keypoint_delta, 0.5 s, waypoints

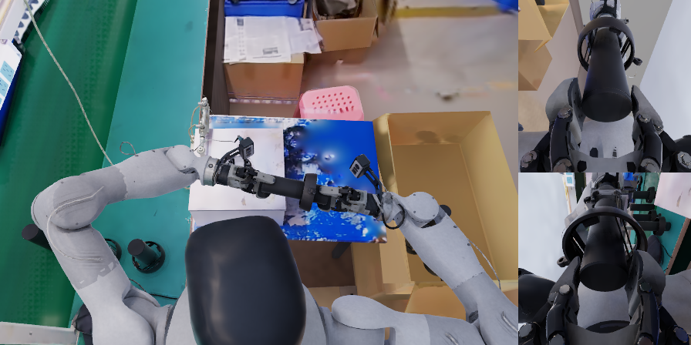R 150 857 360, -98 -4 20, -4 100 1, 52. L 21 852 388, 98 3 -21, 3 -100 0, 53. Camera 1181, -1 90 44, 100 1 0

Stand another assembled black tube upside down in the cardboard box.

R515501497499522500501481500 L486500503501491500501509500
